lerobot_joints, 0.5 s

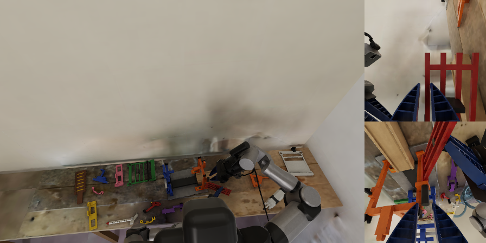R joints -59 -77 33 -112 -109 74 57, 365 -126 203, 8 51 -85, -99 16 0, 22. L joints -31 20 -78 -113 -60 48 100, 319 -182 133, 71 -70 0, 0 0 -100, 16. Camera -65 41 1203, 65 -4 -76, -9 -100 -3
{"right_j1.pos": -59.4, "right_j2.pos": -76.9, "right_j3.pos": 32.9, "right_j4.pos": -111.8, "right_j5.pos": -109.4, "right_j6.pos": 74.5, "right_j7.pos": 57.1, "right_grip.pos": 21, "left_j1.pos": -30.9, "left_j2.pos": 20.4, "left_j3.pos": -77.5, "left_j4.pos": -113.2, "left_j5.pos": -59.9, "left_j6.pos": 47.7, "left_j7.pos": 100.3, "left_grip.pos": 15}

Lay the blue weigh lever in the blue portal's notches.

{"right_j1.pos": -49.5, "right_j2.pos": -82.2, "right_j3.pos": 26.1, "right_j4.pos": -117.2, "right_j5.pos": -110.1, "right_j6.pos": 67.3, "right_j7.pos": 37.4, "right_grip.pos": 21, "left_j1.pos": -30.8, "left_j2.pos": 20.5, "left_j3.pos": -77.5, "left_j4.pos": -113.2, "left_j5.pos": -60.0, "left_j6.pos": 47.7, "left_j7.pos": 100.3, "left_grip.pos": 15}
